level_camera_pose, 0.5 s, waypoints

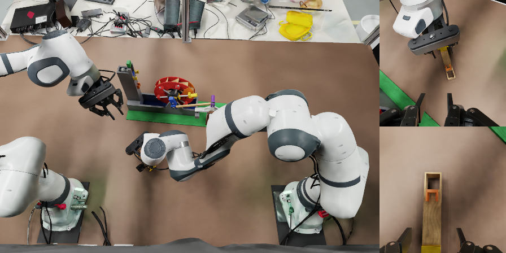R -170 1043 336, -20 96 19, 68 0 73, 64. L -279 816 458, 32 91 -26, -84 15 -53, 35. Camera 1092, 2 90 45, 100 -2 0
R458761334480596519568500573064 L430704365532591474416515447035

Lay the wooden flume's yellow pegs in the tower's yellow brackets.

R453767336478595520569500573064 L430704364532591474416515448035
